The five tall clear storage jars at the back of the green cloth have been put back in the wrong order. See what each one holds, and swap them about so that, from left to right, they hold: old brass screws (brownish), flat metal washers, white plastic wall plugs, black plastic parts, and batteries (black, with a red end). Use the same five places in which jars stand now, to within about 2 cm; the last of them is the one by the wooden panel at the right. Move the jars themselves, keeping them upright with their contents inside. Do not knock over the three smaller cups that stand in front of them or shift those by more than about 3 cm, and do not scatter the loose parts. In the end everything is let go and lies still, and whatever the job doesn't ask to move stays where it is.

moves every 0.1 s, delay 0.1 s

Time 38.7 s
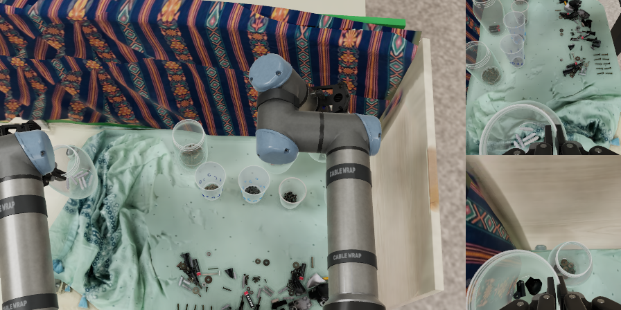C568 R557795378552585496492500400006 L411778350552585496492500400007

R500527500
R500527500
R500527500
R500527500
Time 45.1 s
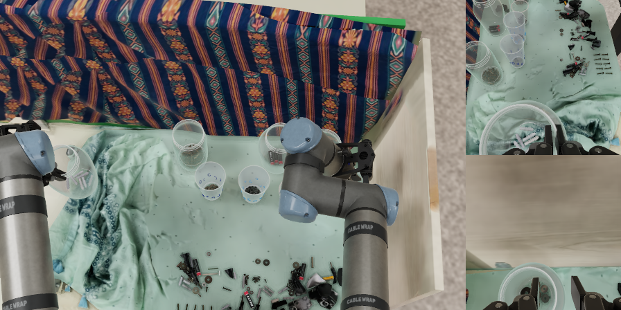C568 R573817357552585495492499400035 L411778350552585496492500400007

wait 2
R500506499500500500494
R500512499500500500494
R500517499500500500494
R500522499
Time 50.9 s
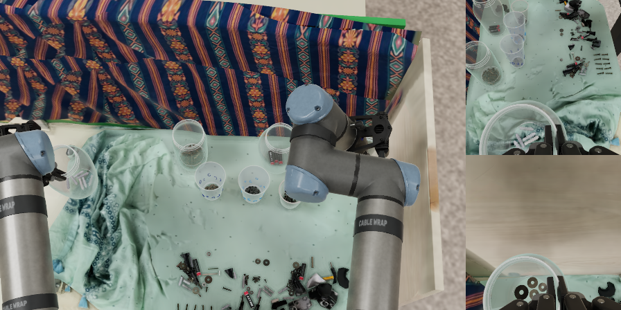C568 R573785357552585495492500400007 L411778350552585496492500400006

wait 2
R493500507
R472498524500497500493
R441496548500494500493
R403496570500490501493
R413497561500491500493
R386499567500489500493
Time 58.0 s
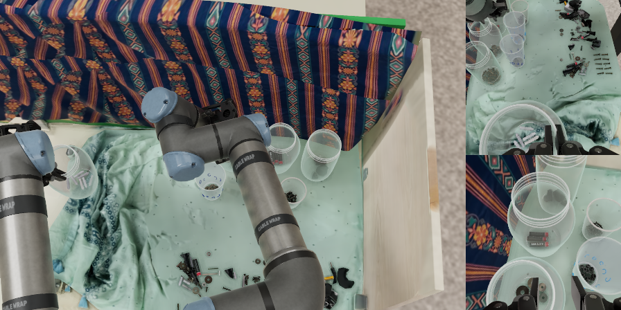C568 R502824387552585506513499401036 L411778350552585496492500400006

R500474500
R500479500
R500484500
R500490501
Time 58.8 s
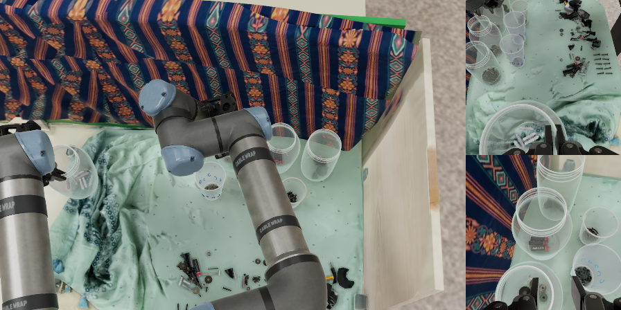C568 R502817387552585506513499401036 L411778350552585496492500400006

hold
hold
R500502500
R500502500
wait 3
R531501499500503500500
R587501494500510500500
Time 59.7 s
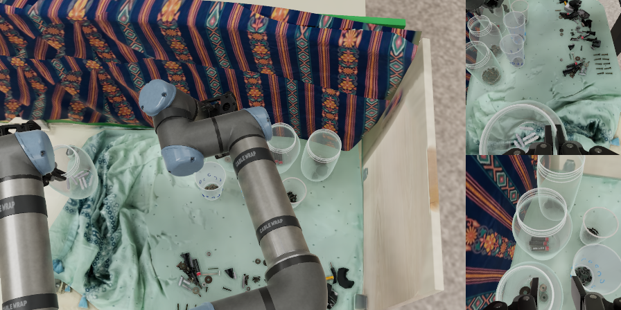C568 R503818387552585506513500401036 L411778350552585496492500400006

R615500488500513500500
R602498489500512499500
R573498490500509499500
R542498493500505499500
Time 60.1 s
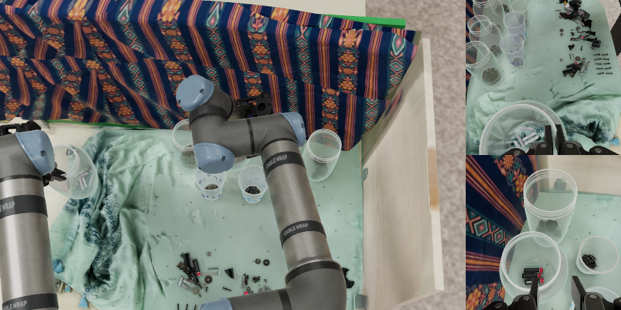C568 R526818386552585501503499400036 L411778350552585496492500400006

R521498496
R510498498
R505498499
R502498500
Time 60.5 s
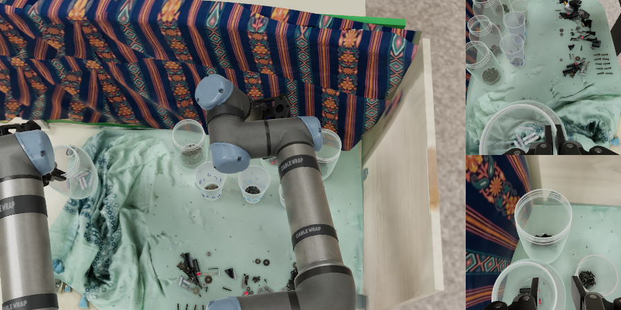C568 R531818385552585500501499400036 L411778350552585496492500400006

hold
hold
hold
hold
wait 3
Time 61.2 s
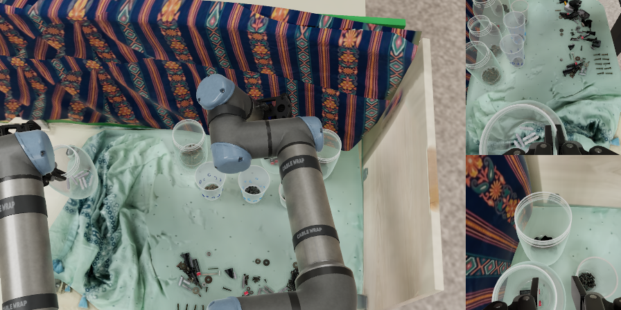C568 R532817386553585500501499400036 L411778350552585496492500400006

hold
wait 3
R500507500500500500494
R500513500500500500494
R500519500500500500494
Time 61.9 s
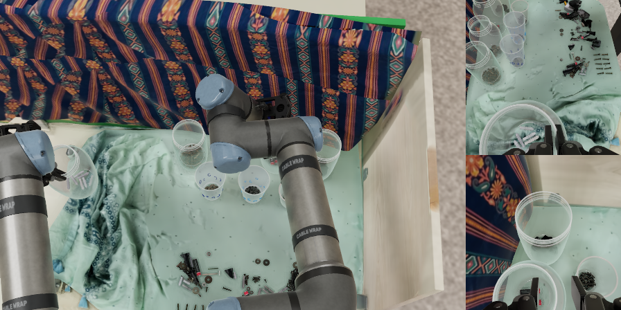C568 R531818386553585500501500400036 L411778350552585496492500400006

R500523499
R500525499
R500525499
R500526500
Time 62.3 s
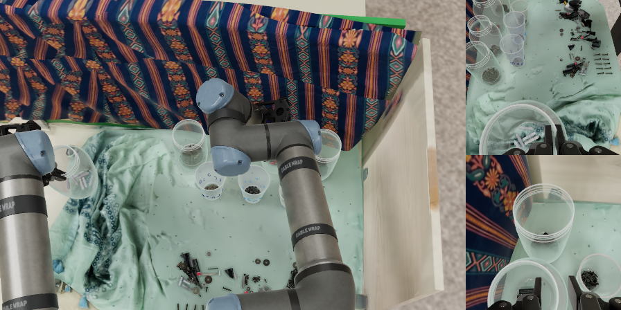C568 R531823386553585500501500400030 L411778350552585496492500400006

R500521500
R500517500
R500513500
R500509499500500500470
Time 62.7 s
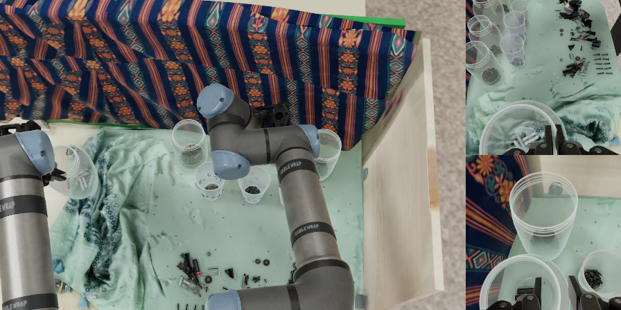C568 R531828386553585500501500400030 L411778350552585496492500400006

R500507499500500500470
R500505499500500500470
R500504500
R500496500500500500482
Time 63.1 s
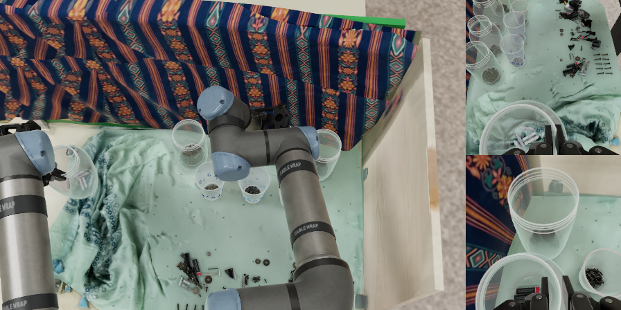C568 R531829386553585500501500400007 L411778350552585496492500400006

R500490500500500500493
R500484500500500500493
R500478500500500500493
R500474500
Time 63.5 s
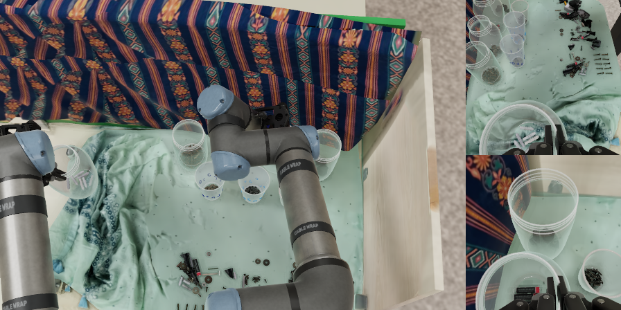C568 R531827386553585500501499400007 L411778350552585496492500400006

R500473500
R500473500
R500473500
R500473500
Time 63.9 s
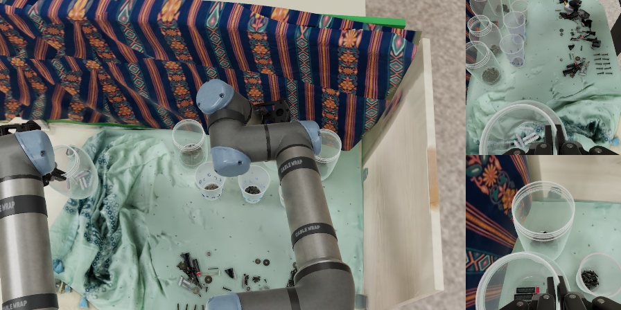C568 R531821386553585500501499400007 L411778350552585496492500400006

R500473500
R500473500
R500473500
R500473500
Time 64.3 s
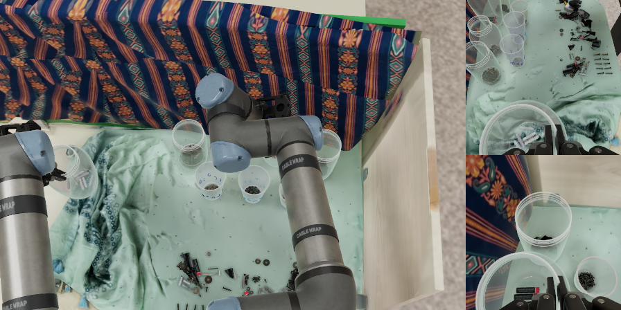C568 R531816386553585500501499400007 L411778350552585496492500400006

R500473500
R500472500
R500473500
R500472500
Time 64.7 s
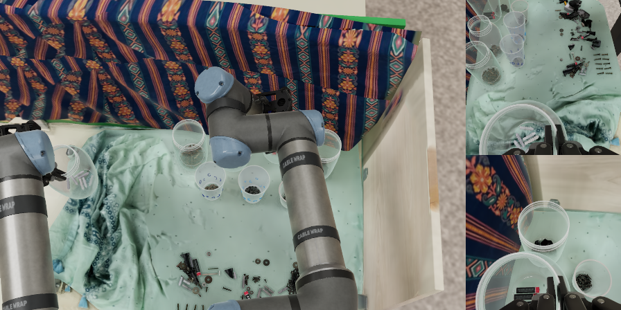C568 R531810386553585500501499400007 L411778350552585496492500400006

R500473500
R500473500
R500473500
R500473499
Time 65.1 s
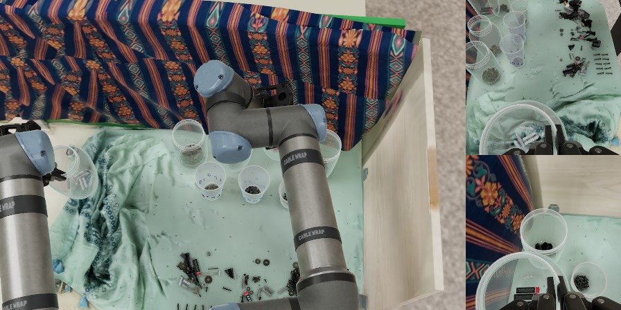C568 R531804386553585500501499400007 L411778350552585496492500400006

R500472499
R500472499
R500473500
R500473500
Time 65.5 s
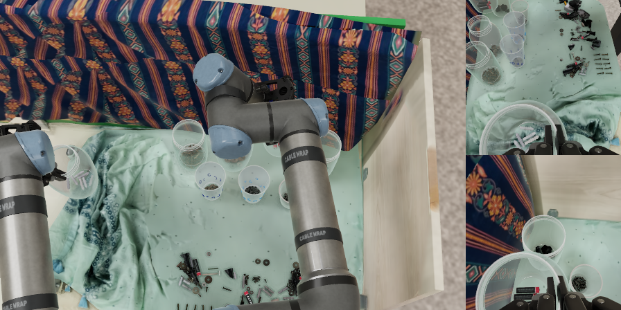C568 R531798386553585500501499400007 L411778350552585496492500400006

R500473500
R500473500
R500473500
R500472499
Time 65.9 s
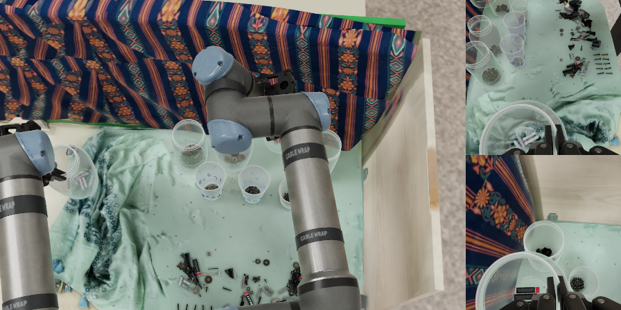C568 R531792386553585500501499400007 L411778350552585496492500400006

R500472499
R500473499
R500479499
R500485500
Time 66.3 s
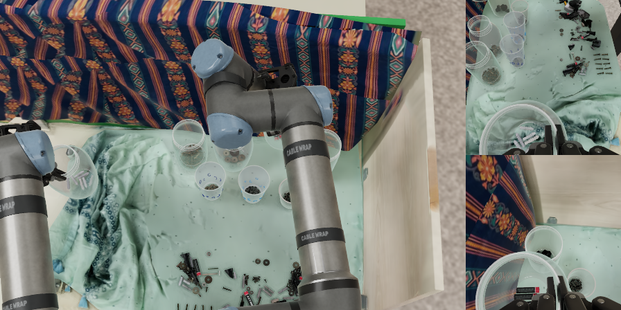C568 R531786386553585500501499400007 L411778350552585496492500400006

R500491500
R500494500
R500496500
R500497500
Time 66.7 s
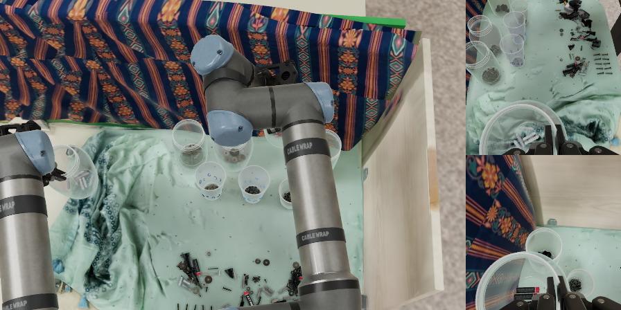C568 R531784386553585500501499400007 L411778350552585496492500400006

R500498500
hold
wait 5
R511500494
R536498480500502501493
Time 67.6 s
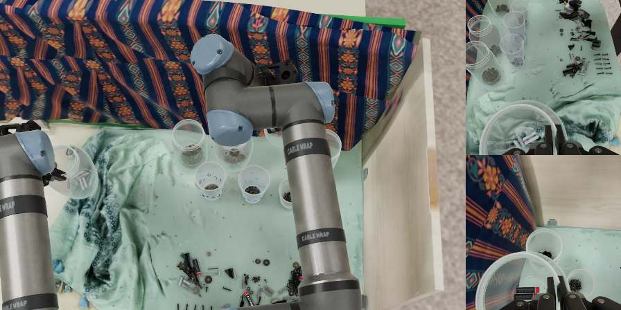C568 R531783386553585500501500400007 L411778350552585496492500400006

R569497458500504501493
R597498433500507501493
R584499441500506500493
R589503427500507500493
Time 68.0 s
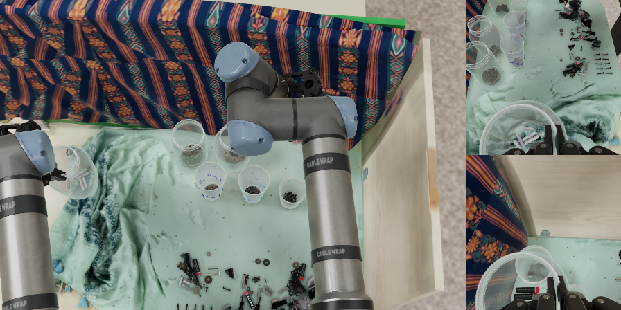C568 R549782376552585499498500400007 L411778350552585496492500400006

R581507424500506500493
R569508431500505500493
R549507448500504500493
R530505466
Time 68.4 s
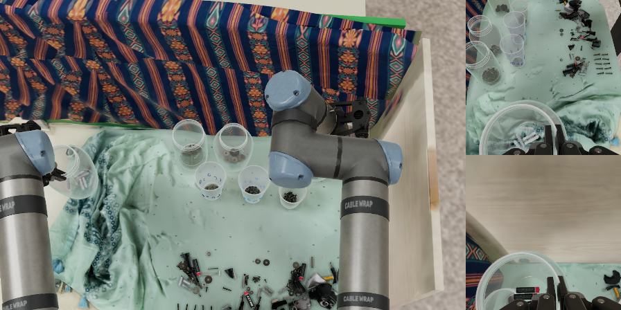C568 R567783360552585496493500400007 L411778350552585496492500400006

R515503482
R507502491
R503502496
R502501498
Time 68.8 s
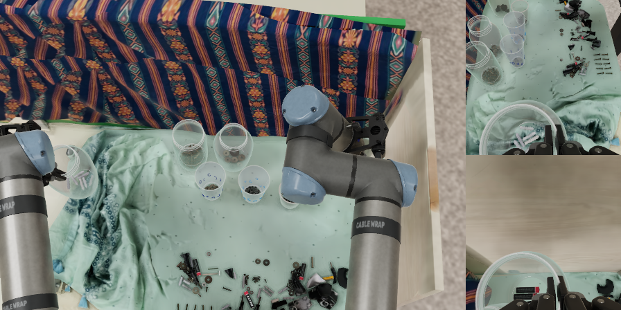C568 R571784356552585496492500400007 L411778350552585496492500400006

hold
hold
hold
hold
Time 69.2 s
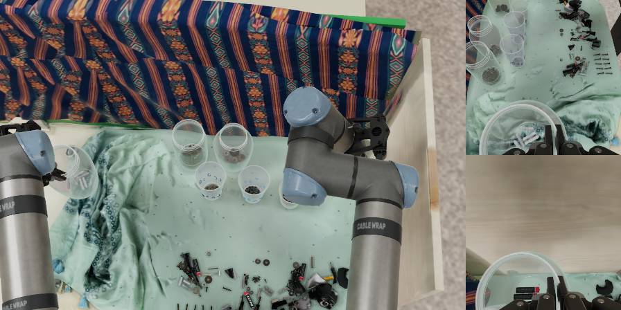C568 R571784356552585496492500400007 L411778350552585496492500400006

hold
R499506501
R499512501
R499518501
R499523500
R500525500
R500526500
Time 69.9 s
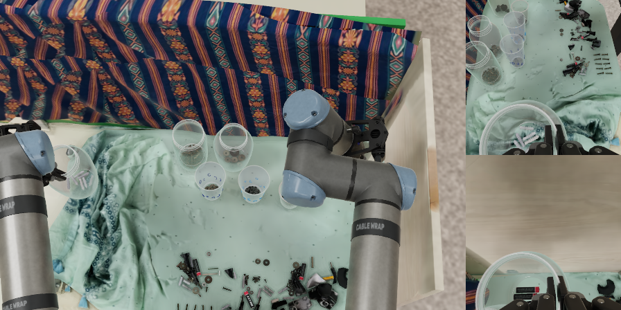C568 R571788356552585496492500400007 L411778350552585496492500400006

R500526500
R500526500
R500526500
R500526500
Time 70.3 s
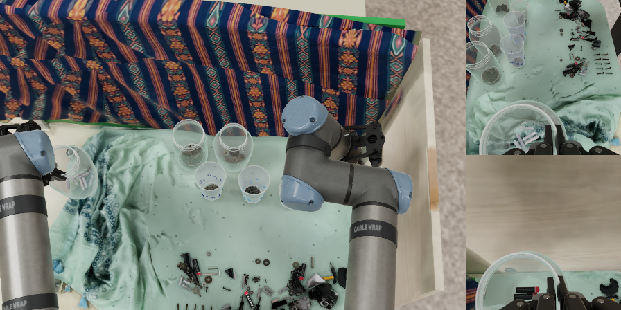C568 R571794356552585496492500400007 L411778350552585496492500400006

R500526500
R500526500
R500526500
R500526500
